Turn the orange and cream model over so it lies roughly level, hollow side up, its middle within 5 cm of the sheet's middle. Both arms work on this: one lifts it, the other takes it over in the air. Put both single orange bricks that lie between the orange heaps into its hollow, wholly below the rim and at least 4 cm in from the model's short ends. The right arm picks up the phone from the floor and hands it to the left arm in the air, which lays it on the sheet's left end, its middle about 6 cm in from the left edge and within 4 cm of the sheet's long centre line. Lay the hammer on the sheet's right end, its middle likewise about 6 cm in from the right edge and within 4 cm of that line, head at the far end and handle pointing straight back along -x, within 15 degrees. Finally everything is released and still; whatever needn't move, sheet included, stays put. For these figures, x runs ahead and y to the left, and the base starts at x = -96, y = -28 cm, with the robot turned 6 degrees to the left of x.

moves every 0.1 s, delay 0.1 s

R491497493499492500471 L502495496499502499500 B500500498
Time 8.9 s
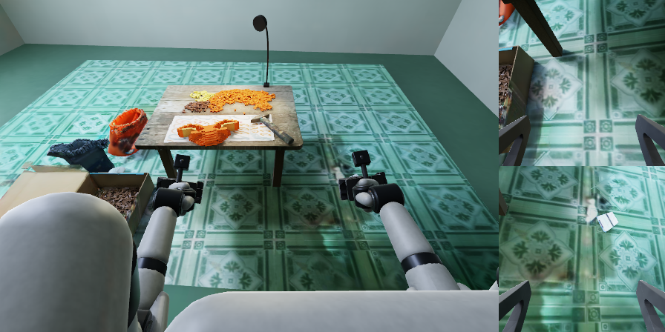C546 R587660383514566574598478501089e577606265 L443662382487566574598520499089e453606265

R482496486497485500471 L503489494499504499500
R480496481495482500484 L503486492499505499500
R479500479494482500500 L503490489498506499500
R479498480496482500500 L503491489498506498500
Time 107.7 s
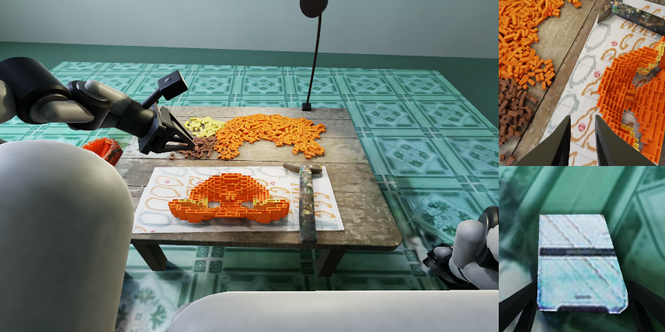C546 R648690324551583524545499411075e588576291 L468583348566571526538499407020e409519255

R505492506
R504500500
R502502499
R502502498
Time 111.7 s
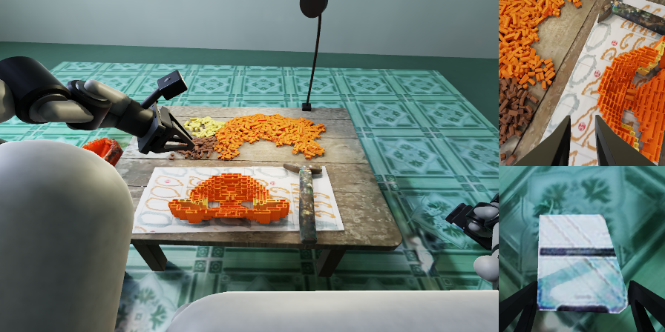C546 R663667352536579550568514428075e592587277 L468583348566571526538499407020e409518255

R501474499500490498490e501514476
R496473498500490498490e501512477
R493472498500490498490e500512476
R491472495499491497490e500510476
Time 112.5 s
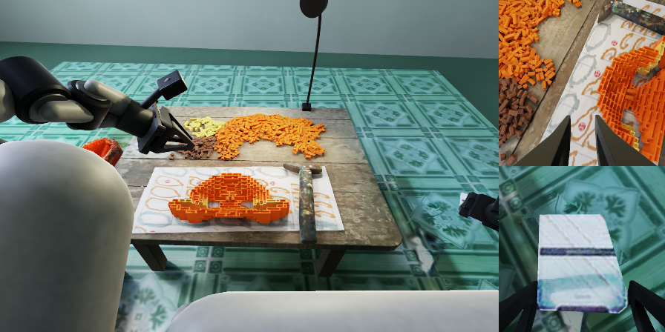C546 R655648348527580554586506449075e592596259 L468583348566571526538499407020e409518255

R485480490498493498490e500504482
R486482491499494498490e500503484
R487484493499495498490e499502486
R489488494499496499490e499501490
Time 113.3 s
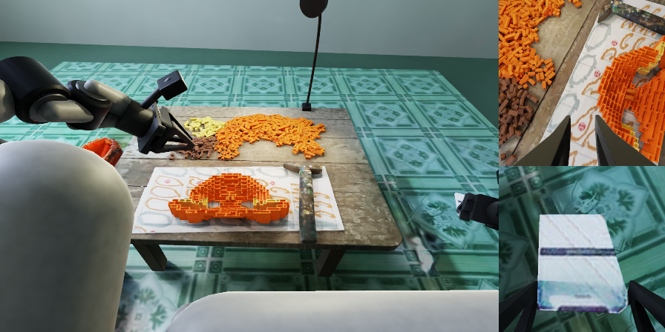C546 R647641342524582552591500459075e592599250 L468583348566571526538499407020e409518255

R501494501
R500494502
R500494502
R500495501
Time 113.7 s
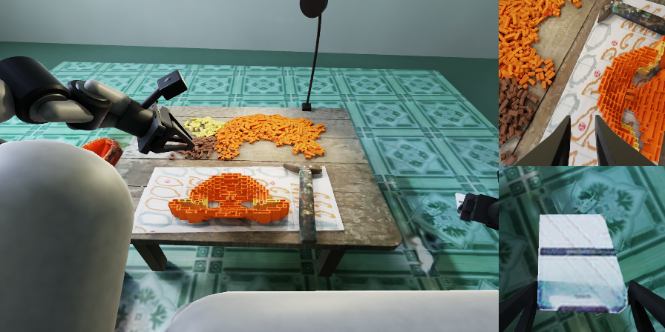C546 R647640342524581553591500459075e592599250 L468583348566571526538499407020e409518255

R500497501
hold
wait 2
R495486507500496501490
R491473513500492500490
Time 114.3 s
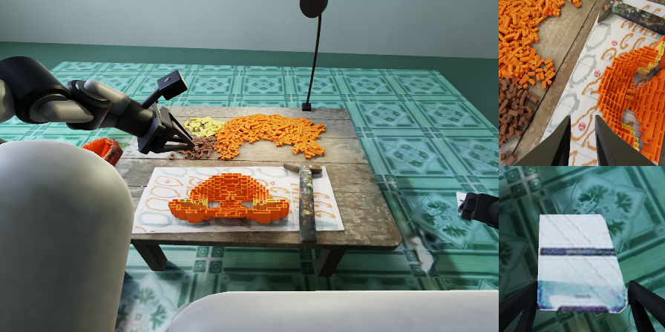C546 R646639342522582553592501460075e593598251 L468583348566571526538499407020e409518255

R491462519501490499490
R494472515501493499490
R494475512500493499490
R491473512499492500490
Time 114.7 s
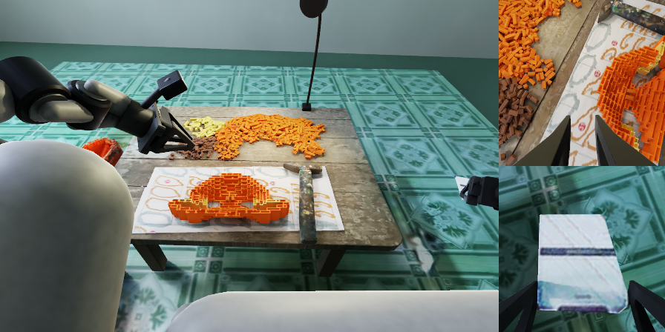C546 R644628348517581555595500470075e598593252 L468583348566571526538499407020e409518255

R490464518501490499490
R494472515502493498490
R493476512500493499490
R490474512499492500490
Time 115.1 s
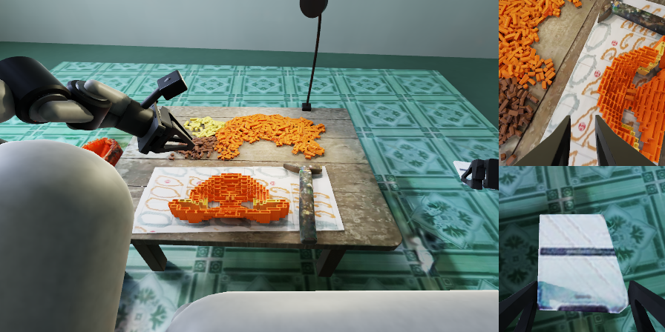C546 R640617353512581557598500480075e604588255 L468583348566571526538499407020e409518255

R489465517501490500490
R494472513502493499490e516478504
R491475510501492499490e516477502
R487475510499490498490
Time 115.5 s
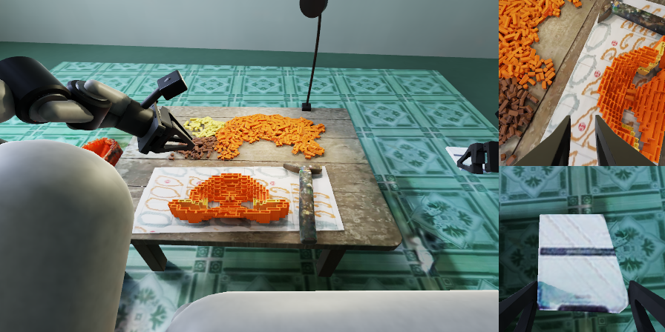C546 R635607358503581559600501493075e610580257 L468583348566571526538499407020e409518255

R484470512500488498490
R488477510501492499490
R485483506501492499490
R476482506500488500490
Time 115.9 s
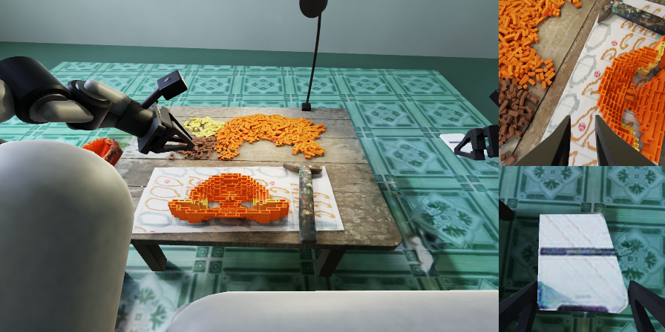C546 R629599361497581558600500506075e615572258 L468583348566571526538499407020e409518255

R472480507500487500490e512475500
R473482505501487499490
R471486502501487498490
R470491500500488499490
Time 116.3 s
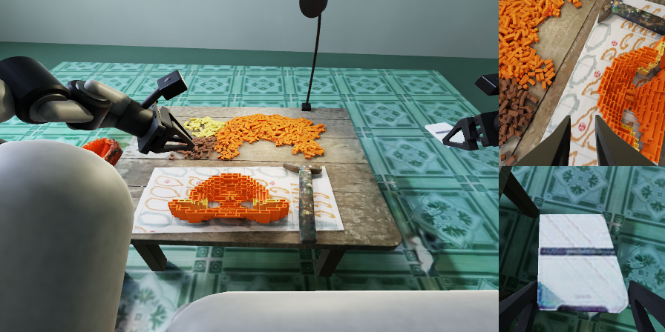C546 R616591363485581557597500526075e618566257 L468583348566571526538499407020e409518255

R469495498500488500490
R467498497500487500490
R465499496500486500490
R466499495500487500490e505487497
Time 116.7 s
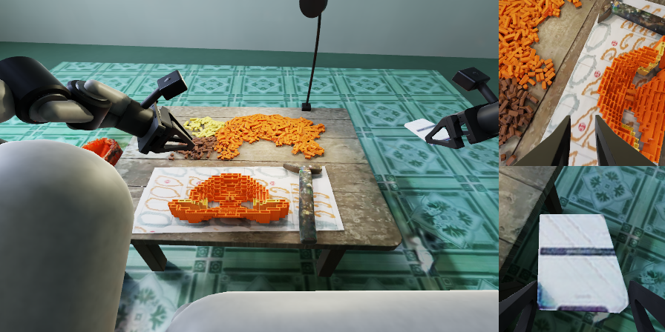C546 R603590362475581554590499543075e619562257 L468583348566571526538499407020e409518255

R464500495500487500490
R466499495500488499490
R467498496501488499490
R465495497501487499490
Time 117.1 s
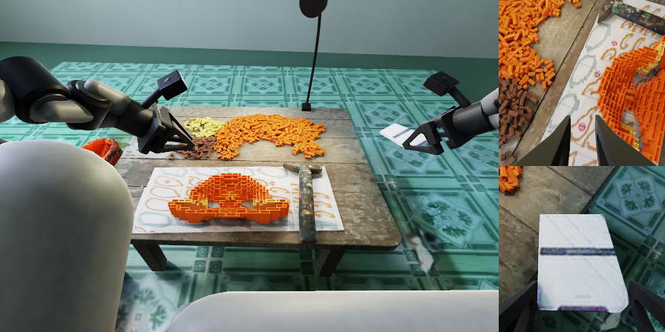C546 R588591359465581547581500559075e621558257 L468583348566571526538499407020e409518255

R465495497501487499490
R466494498502487500490
R465494497501486500490
R466495497501487499490e502478510
